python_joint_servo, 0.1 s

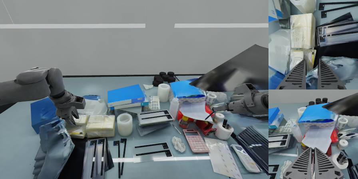R joints -83 -56 38 -115 61 -78 9, 385 -466 272, 68 13 -72, 12 -99 -6, 7. L joints 27 84 48 -128 10 47 -76, 349 377 216, 26 8 -96, -96 -6 -27, 40. Base. Camera -115 26 699, 87 0 -50, 0 -100 0
right.servo_j([-1.446, -0.977, 0.670, -2.009, 1.070, -1.369, 0.164])
right.gripper.move(0.007)
left.servo_j([0.474, 1.462, 0.843, -2.231, 0.180, 0.816, -1.328])
left.gripper.move(0.040)
base.move(0.000, 0.000, 0.000)

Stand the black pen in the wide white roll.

right.servo_j([-1.425, -0.991, 0.627, -2.039, 1.199, -1.373, 0.044])
right.gripper.move(0.000)
